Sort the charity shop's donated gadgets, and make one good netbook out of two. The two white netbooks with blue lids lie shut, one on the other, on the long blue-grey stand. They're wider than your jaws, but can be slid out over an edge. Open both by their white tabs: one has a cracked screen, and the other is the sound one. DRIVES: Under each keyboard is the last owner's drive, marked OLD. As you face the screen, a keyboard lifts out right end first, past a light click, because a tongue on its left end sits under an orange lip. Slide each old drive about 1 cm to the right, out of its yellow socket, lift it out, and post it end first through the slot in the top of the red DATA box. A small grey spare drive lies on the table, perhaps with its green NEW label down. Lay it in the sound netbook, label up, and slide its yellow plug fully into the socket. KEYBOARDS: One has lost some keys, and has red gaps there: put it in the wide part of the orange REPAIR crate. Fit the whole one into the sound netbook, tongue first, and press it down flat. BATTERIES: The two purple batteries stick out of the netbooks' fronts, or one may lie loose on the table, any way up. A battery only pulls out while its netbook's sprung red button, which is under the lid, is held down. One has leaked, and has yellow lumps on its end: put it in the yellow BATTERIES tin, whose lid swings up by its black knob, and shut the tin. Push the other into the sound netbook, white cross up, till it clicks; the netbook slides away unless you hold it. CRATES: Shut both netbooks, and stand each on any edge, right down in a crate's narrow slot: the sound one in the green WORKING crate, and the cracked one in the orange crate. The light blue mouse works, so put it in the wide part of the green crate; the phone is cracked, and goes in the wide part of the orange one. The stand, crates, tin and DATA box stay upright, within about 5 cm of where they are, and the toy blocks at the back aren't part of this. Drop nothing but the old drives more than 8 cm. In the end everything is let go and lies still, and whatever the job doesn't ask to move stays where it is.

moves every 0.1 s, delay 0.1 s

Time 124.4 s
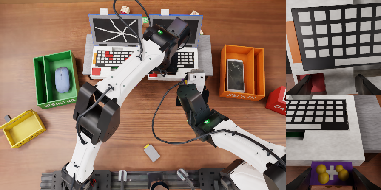C572 R536699327502558581600501497044 L513695336505599514599496488053

R500500487 L497512495496500502500
R501500483 L497512495496500502500
R501499487 L498512495497500502500
R501499489 L498512495497500502500
R501500489 L498512495497500502500
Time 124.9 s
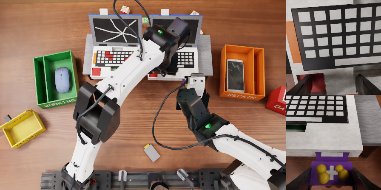C572 R536699323501558582600500498044 L513695336505599514599496488053

R501500487 L497512495497500502500
R501500487 L498512495497500502500
R502499488 L498512495497500502500
R502500489 L497512495497500502500
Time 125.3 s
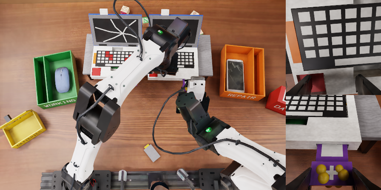C572 R536699320502558582600500498044 L513695336505599514599496488053

R501500492 L497512495497500502500
R501500494 L498512495497500502500
R501499495 L498512495497500502500
R502499496 L497512495497500502500
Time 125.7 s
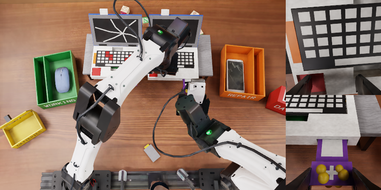C572 R536699319502558582600500498044 L513695336505599514599496488053

R501499496 L497512495497500502500
R501499497 L498512495497500502500
R501499498 L497512495497500502500
L497512495496500502500
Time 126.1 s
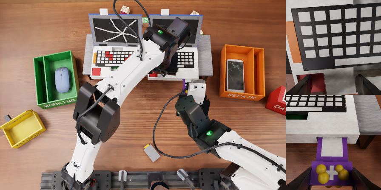C572 R536699318502558581600501497044 L513695336505599514599496488053

L497512495496500502500
L498512495497500502500
L498512495497500502500
L497512495497500502500
